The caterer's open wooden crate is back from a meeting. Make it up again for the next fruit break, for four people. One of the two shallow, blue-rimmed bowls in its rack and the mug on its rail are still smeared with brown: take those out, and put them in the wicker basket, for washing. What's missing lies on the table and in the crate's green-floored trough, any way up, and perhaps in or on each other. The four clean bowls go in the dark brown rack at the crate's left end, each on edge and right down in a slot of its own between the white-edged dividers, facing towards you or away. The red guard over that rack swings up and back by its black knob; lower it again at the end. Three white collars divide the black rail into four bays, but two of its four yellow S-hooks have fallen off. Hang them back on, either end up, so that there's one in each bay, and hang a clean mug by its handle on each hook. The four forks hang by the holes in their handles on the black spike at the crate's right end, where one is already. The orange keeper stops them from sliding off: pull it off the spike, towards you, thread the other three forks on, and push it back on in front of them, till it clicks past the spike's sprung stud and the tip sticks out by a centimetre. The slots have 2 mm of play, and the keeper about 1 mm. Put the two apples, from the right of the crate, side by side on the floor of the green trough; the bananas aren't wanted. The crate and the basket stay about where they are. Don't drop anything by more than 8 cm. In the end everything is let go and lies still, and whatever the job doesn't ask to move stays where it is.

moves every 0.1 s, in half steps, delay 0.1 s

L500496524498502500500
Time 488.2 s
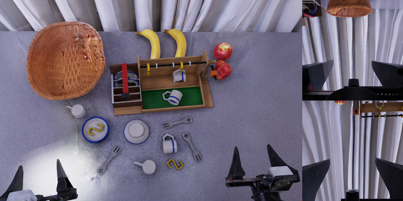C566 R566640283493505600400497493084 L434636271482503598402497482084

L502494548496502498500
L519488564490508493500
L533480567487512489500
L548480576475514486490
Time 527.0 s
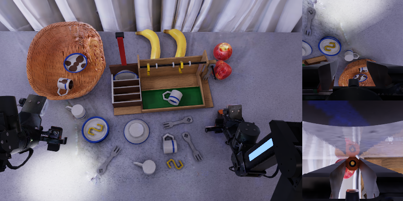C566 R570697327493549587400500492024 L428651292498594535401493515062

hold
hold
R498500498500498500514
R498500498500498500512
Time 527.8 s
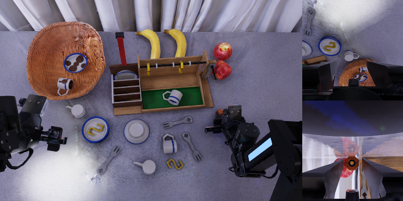C566 R569697325492549587400499491034 L428651292498594535401493515062

R502470454498500500500
R498464454496498500500
R481474460480496500500
R466484469464492501500
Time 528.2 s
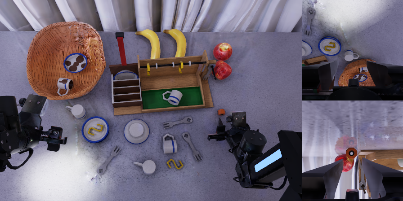C566 R569690317491552585400499490034 L428651292498594535401493515062

R448494466442488500500
R443498458428486496500
R438502445419484490500
R441504435415484485500
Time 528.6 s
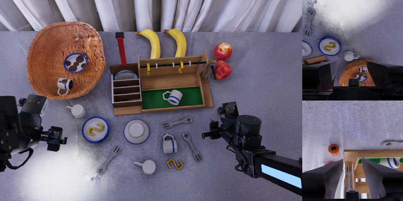C566 R557687314484579560402495480034 L428651292498594535401493515062

R445502432415484479495
R451500432418482476495
R455500430420480472495
R457498429420478468500
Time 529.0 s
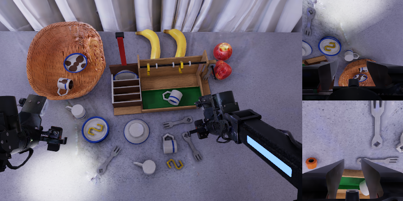C566 R546686305491599514405496469029 L428651292498594535401493515062

R465500431429480464500
R473502434434480465500
R492512445454486472500
R503522456471490482500
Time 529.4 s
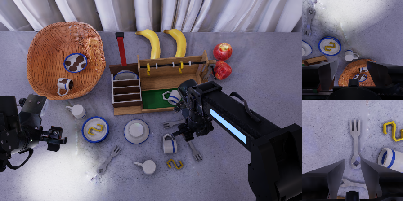C566 R538688296510597477409499458028 L428651292498594535401493515062

R510514475487496489500
R505502488494498494500
R505494492
R505494492
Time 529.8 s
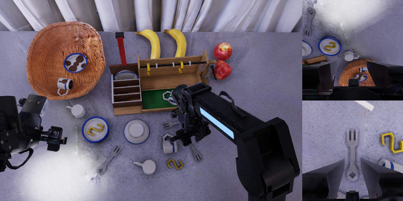C566 R539690293513595473410500456028 L428651292498594535401493515062

R507494492
R507494492
R504496494
R502498498
hold
